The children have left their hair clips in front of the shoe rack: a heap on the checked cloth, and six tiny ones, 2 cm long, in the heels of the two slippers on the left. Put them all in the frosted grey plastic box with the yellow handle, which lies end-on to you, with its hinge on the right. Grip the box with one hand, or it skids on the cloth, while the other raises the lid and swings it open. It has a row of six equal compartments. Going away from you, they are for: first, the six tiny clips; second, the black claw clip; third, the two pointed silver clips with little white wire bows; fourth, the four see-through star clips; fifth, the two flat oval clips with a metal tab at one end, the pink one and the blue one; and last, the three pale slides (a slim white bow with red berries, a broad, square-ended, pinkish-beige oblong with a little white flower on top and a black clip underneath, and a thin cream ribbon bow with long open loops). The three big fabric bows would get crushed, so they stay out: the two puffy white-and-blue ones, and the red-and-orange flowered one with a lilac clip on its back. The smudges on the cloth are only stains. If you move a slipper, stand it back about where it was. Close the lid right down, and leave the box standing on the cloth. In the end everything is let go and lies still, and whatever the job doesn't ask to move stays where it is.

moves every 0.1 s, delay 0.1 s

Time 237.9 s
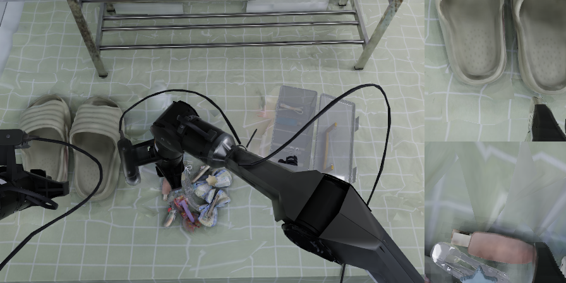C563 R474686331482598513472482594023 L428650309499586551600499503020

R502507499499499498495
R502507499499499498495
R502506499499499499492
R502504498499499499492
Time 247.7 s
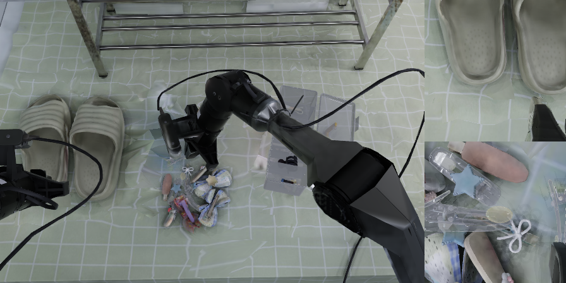C563 R487685337467594492466496594003 L428650309499586551600499503020

R499494500502500499514
R497490501504500498500
R497488503505500500500
R495490502504500501500
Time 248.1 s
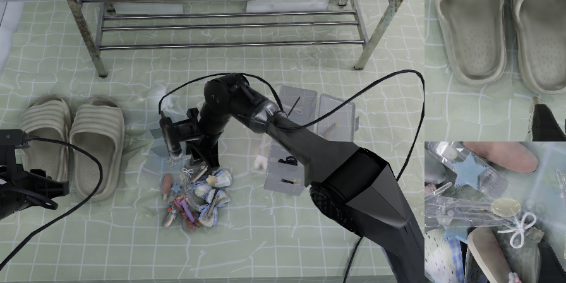C563 R489688337471595491466498594020 L428650309499586551600499503020

R495491502504499502500
R495493501503499501500
R496494502503499501500
R496495502503499502500
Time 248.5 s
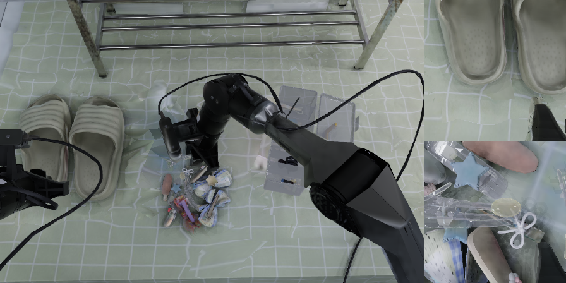C563 R489688337471595492466498594020 L428650309499586551600499503020

R495496501503499502500
R495497501503499502500
R496497502503499501500
R496497502503499501500
R495497501503499501500
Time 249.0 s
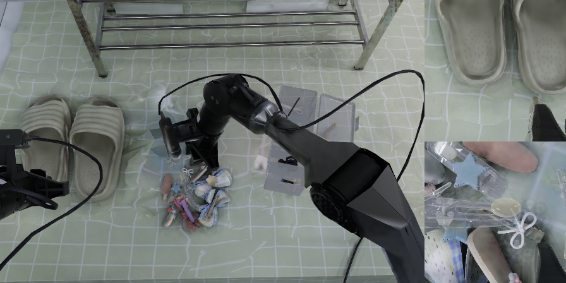C563 R489688337471595492466498594020 L428650309499586551600499503020

R495497501503499501500
R495497501503499501500
R495497501
R495497501
R495496501
R495499501502499502495
R495501501502499502495
R495501502503499501492
R496501502503500501493
R496500502503500501494
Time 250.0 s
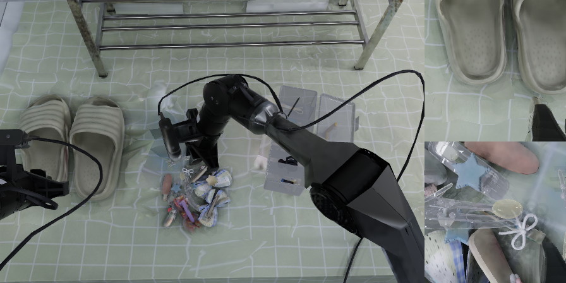C563 R488688337471595492466498594013 L428650309499586551600499503020

R496500503502500501495
R496500503502500501495
R497500503503500501495
R497500503503500501495
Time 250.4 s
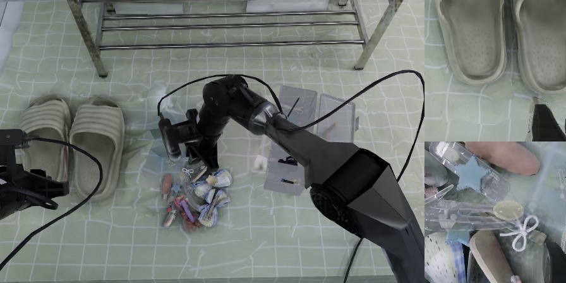C563 R488688336471595492466497594009 L428650309499586551600499503020

R497501503502500501506
R497492503
R497484503503500502500
R497471503505500503500
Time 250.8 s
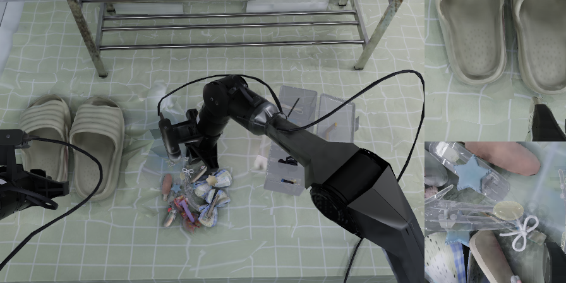C563 R488688336471595492466497594009 L428650309499586551600499503020

R497459504506500505500
R502449505507501505500
R506440507508503506500
R516443508507506504500
R525449509506508502500
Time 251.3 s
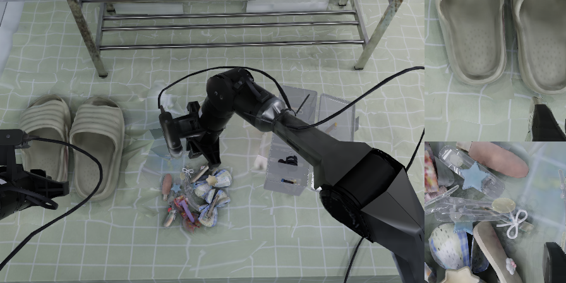C563 R489680337468595496467493594009 L428650309499586551600499503020

R533457511505510500500
R537461511504511499500
R539466511504512498500
R539470511504513497500
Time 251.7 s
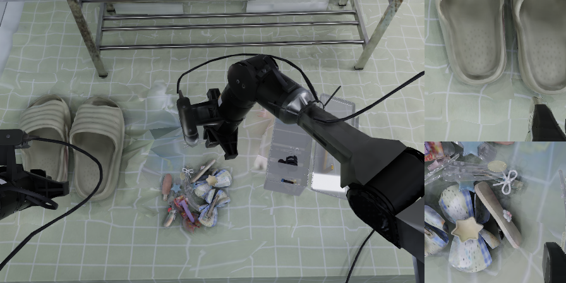C563 R500672339471596501476491597009 L428650309499586551600499503020

R540475512504513496500
R540478512503514496500
R541481512503514496500
R542482511503514496500
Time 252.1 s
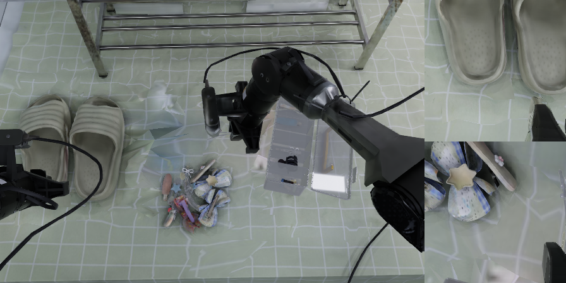C563 R513670342479598505489493599009 L428650309499586551600499503020

R542482510503513496500
R541482510504513496500
R541483509504513496500
R541483509504512496500
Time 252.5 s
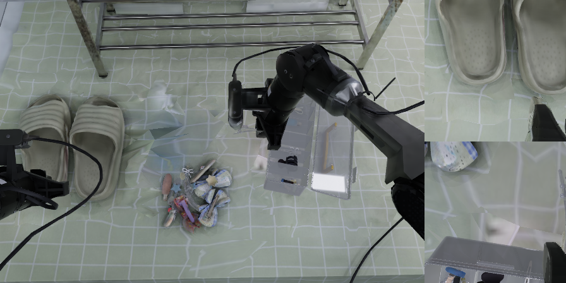C563 R526670344487599506503495600009 L428650309499586551600499503020

R527482508504508498500
R525482508504507499500
R523483507504506499500
R525484507504506499500
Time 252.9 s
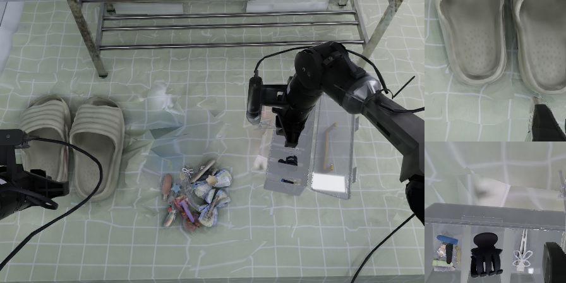C563 R536670345492600506512495599009 L428650309499586551600499503020

R517483506504504499500
R514482506504504500500
R512482505504503500500
R514483505504503500500
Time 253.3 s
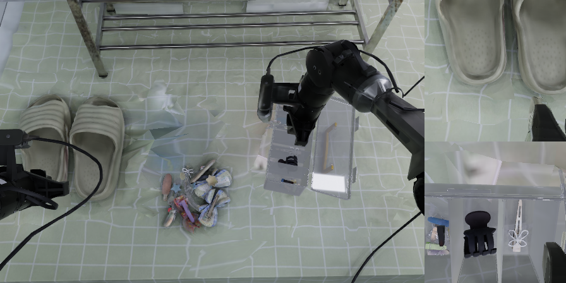C563 R542671346495600506516495599009 L428650309499586551600499503020

R514484504503503500500
R513484504503503500500
R512484503503502500500
R512484503503502500500
